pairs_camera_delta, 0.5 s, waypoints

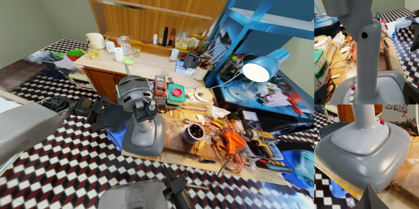R 35 289 404, -45 -50 74, 89 -34 31, 0. L -177 52 382, 96 23 14, -16 91 -39, 88. Base. Camera 615, 10 -57 -81

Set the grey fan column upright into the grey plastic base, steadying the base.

R: position x=+0 y=-2 z=-1 rotation rx=+0.1 ry=+0.0 rz=+0.1 | L: position x=+1 y=-1 z=-1 rotation rx=+0.1 ry=+0.2 rz=+0.0 grip=+2 | base forward=+0 left=+0 turn_left=+0.0
